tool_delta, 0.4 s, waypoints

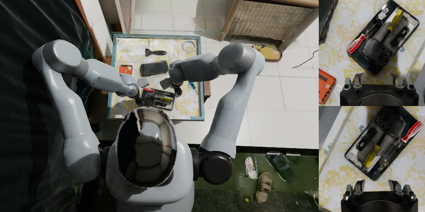R 92 1228 472, -1 100 5, -46 -5 88, 57. L -101 1226 418, 14 99 8, 46 0 -89, 58. Camera 1278, 1 95 30, 100 -1 0

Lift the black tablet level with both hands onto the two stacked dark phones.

R500500510500500500501 L500500510500500500501
